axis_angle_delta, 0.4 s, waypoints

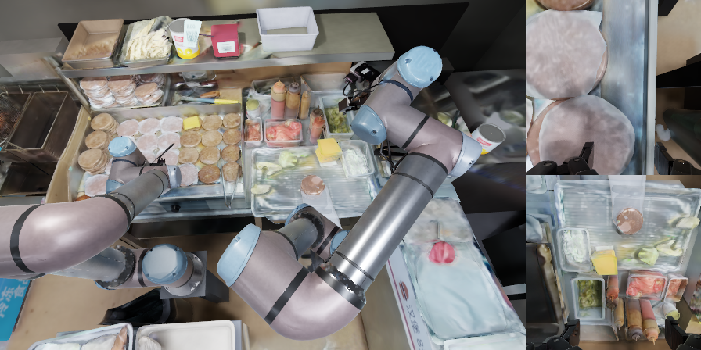R 376 -336 420, 48 1 -88, -2 100 -1, 88. L 345 413 41, 1 0 -100, -100 1 -1, 64. Camera -175 -19 1025, 49 -2 -87, -6 -100 -2

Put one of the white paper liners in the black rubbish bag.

left position: -0.4 -0.1 -0.9; rotation: -1.00 0.00 -0.05 0.4; gripper: 3.0
